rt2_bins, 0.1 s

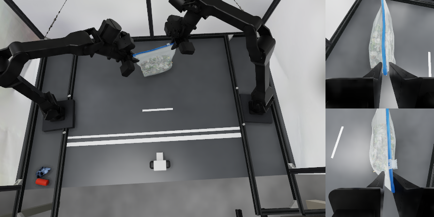R 242 -81 180, -13 44 -89, 96 27 -1, 6. L 195 81 166, 17 -65 -74, -96 -27 2, 8. Camera -289 -30 876, 33 0 -94, -3 -100 -2

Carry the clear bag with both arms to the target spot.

0 130 128 126 128 128 127 255 131 128 127 128 129 127 255
